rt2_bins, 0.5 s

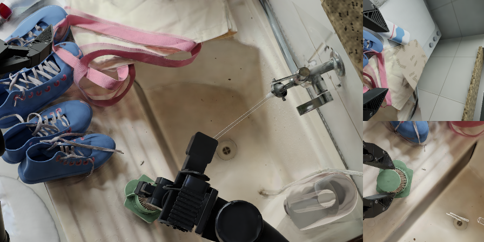R 213 81 266, 2 29 -96, -26 -92 -29, 48. L 476 331 545, 77 -24 -60, -29 -96 1, 103. Camera 166 17 1438, 18 3 -98, 15 -99 0

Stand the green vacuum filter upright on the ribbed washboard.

0 125 133 117 128 128 128 176 128 128 128 128 128 128 0
